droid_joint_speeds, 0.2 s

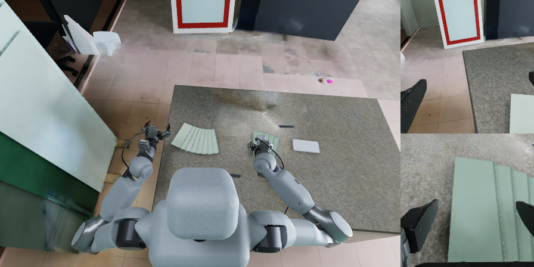R joints -53 27 7 124 90 -37 61, 513 -337 49, 70 -19 -68, -10 -98 17, 85. L joints 64 -47 -21 -131 -51 32 -29, 545 214 187, 96 -14 -25, -14 -99 -1, 100. Camera -100 9 1149, 52 -1 -86, 2 -100 2

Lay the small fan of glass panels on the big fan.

[0.25, -0.27, -0.43, -0.05, 0.08, 0.33, -0.07, 0.17, 0.00, 0.00, 0.00, 0.00, 0.00, 0.00, 0.00, 0.00]
